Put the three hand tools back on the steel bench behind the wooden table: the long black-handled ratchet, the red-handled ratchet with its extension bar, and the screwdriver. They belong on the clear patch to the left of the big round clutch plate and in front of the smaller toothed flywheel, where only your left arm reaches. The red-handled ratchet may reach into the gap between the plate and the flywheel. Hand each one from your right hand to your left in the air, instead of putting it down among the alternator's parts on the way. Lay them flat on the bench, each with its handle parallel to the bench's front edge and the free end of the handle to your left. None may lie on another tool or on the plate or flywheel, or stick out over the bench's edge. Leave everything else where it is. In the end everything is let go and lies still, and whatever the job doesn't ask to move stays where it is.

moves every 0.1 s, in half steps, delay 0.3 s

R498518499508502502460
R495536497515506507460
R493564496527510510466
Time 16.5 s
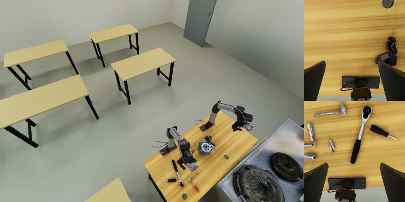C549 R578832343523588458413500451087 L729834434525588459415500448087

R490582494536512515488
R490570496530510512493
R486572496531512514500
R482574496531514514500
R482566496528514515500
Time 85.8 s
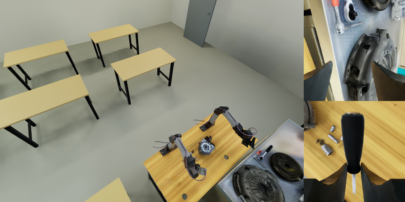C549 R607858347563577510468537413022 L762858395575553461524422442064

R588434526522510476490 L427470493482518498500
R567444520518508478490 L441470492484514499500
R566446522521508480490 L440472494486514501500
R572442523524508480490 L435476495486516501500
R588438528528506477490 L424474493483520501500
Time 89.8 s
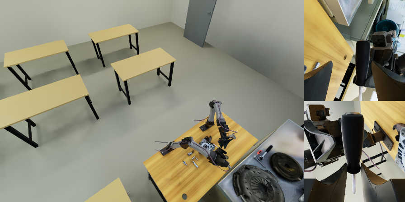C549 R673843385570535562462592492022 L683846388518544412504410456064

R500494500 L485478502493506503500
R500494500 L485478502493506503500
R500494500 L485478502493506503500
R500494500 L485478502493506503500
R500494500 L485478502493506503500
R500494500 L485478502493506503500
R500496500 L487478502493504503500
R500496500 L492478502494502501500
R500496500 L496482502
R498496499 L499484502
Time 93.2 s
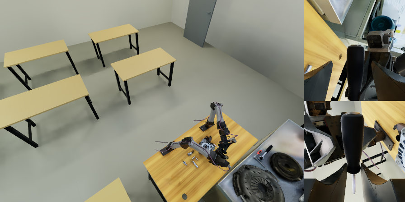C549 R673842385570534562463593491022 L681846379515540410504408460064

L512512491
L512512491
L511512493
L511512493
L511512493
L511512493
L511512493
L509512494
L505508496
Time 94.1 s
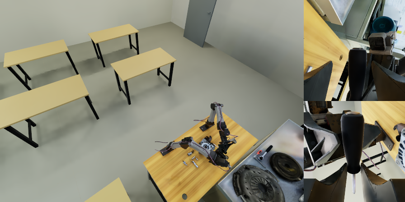C549 R673842385570534562463593491022 L681847378515541410504409459064

L501504498
L501502498
hold
L500496500
L501490503
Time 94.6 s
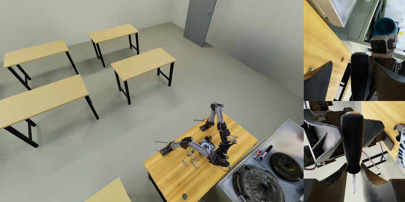C549 R673842385570534562463593491022 L682848377516541410503409459064

L501490503500500500460
L501496503500500500460
L501498503500500500460
L500510507503500499475
L500510507503500499475
L500510507503500499475
R499498497500500500534 L500510507
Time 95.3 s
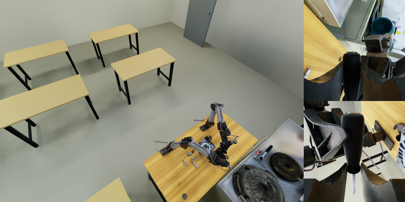C549 R673842385570534562463593491022 L682845376516540410503408460026

R499498497500500500534 L499510506
R499500497500500500527 L499510506
R498508499 L500508504
R499510497 L499508506
R499510497 L499508506
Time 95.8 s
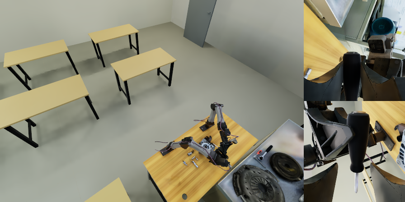C549 R673841385571533563465593490055 L682846376516540410502409460026

R499510497 L499508506
R484502481501502503517 L499508506
R471496463501502506517 L499508506
R456490445496504502510 L500508504
R450492425489506498500 L500504504
R449508419487506499500
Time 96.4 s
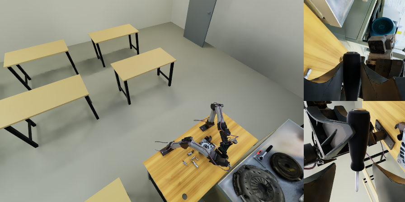C549 R671840386570534563463592491066 L682846377516540410502409460026

R468518441489502498500
R466536449479506499500 L520498510503494499490
R452546452471512506500 L541498518504490498490
R452546459475514510500 L541494513502490497490
R447534460472516511500 L554488519501486494490
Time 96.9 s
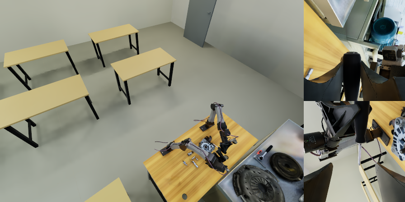C549 R661834374573537558464592487071 L683847377516542410502409458026

R445530466470516510500 L565492524504482493490
R440534463469516512500 L584488528504476490490
R454534467477514511500 L561484519501482491490
R454536465477514514516 L566484519502482489490
R449542464475514518516 L574486522504480490490
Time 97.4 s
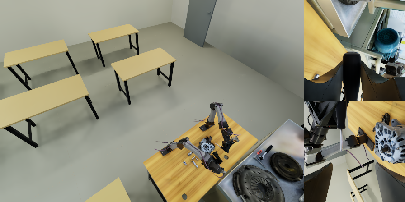C549 R653837368576546546461589476071 L693848381524546415505412454026

R440542461472516518509 L589482527505474489490
R451536470478514517500 L564474518499482490490
R448536470478514517500 L565468516497482489490
R443540467477514519500 L573466519500480488490
R434544459473516521500 L589468524503476488490
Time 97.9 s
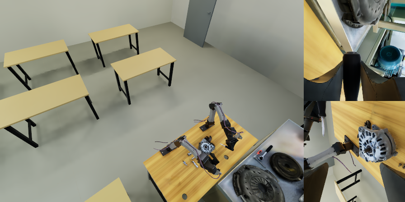C549 R644840362577555532456582464087 L707851386537550422508415449026

R448538466480512518500 L567462513498482487490
R456534473482510517500 L568464511498482487490
R457538474484510518500 L575472516502480489490
R451538472486512519500 L592474522505476489490
R459534479490510517500 L570478512504482490490
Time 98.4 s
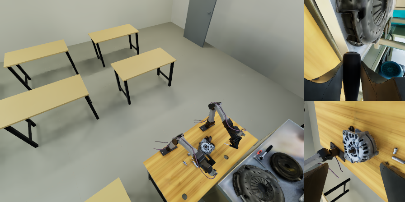C549 R636841357575563518449574456087 L720851391548551429510416446026

R464530482491508515500 L568484511505482491490
R468532487493508515500 L576486514508480491490
R466532486493508515500 L593486520508476491490
R470530488496508514500 L572484513505482491490
R476526490498506511500 L571486515505482491490
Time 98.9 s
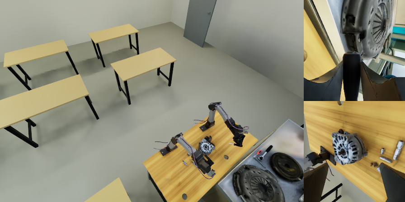C549 R631843353573568510444567451087 L733850396557552437514418444026

R480526495501506510500 L577488517508482491490
R482526496501506510500 L594490523510476492490
R482526496502506508500 L571490515507482493490
R482524496502506508500 L571490515507484493490
R483522497502506508500 L578488518510482492490
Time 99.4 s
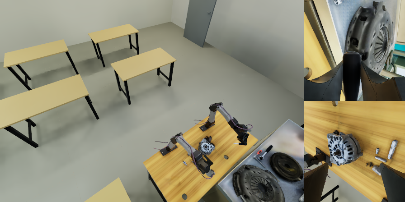C549 R630844352571570507442564449087 L748851401566554448519421442026

R483522497502506508500 L596490524510478492490
R483522497502506508500 L572490516509484494490
R483522497502506508500 L571494518509486494490
R483522497502506508500 L578492518509484494490
R483524497502506508500 L593494524511480493490
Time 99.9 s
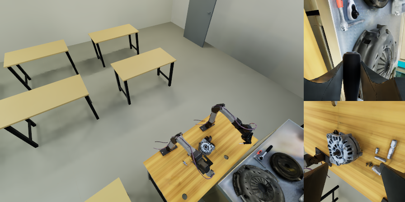C549 R629844352571570507442564449087 L762853405572556459525424439026

R488518497503504507500 L571494518509486494490
R492512498501504506500 L571496518510486495490
R495508497 L579496520510484495490
R494508499 L595498525511482493490
R496508500 L574500522510486495490
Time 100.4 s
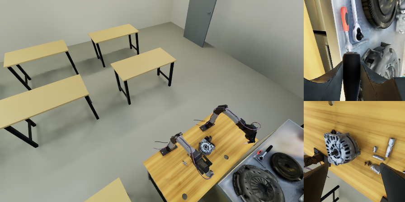C549 R628846352570571506440563450087 L775855410575558469530428437026

R496506500 L571502522512486496490
R496506500 L578498522512486496490
R496506500 L594500527512484496490
R496506500 L572502523509486496490
R496506500 L572506523509488496490
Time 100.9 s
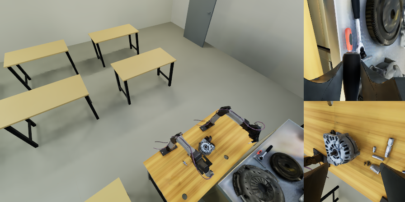C549 R628846352569572506440562450087 L788857414578559479535432435026

R496506500 L578504522512488496490
R496506500 L593506529512486496490
R497506501 L571508525511488497490
R497506501 L571510525511488497490
R497504501 L577506524513488498490
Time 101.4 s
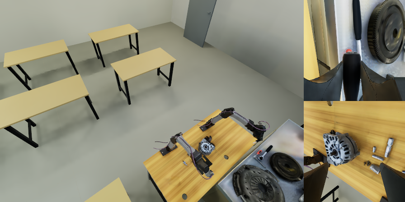C549 R628846352569572505439562450087 L802859418579561488539436434026

R499504502 L593508529514486497490
L572510528511488497490
L570516527511488497490
L574518524511488497490
L584518524512488496490
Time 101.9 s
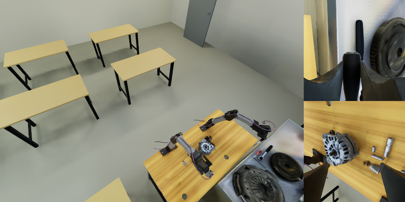C549 R627847351569572505439562450087 L816862423578562497545441433026

L567522525511490497490
L553530516508492498490
L542528507507494497490
L538528500505494496490
L532530501506494499490
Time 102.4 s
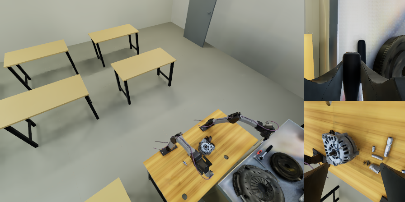C549 R627847352569573505438562451087 L828867427577563504549445432026

L531526503505494496490
L527520505505494496490
L526516504503496495490
L527514505503496495490
L527516505503496495490
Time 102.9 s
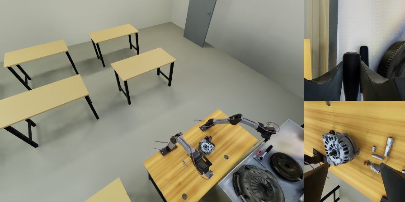C549 R627847352568573505438562451087 L833872426577564506550446432026

L527516505502494497490
L525514506502494497490
L520508505502494497490
L515506509502494497490
L514504508502494497490
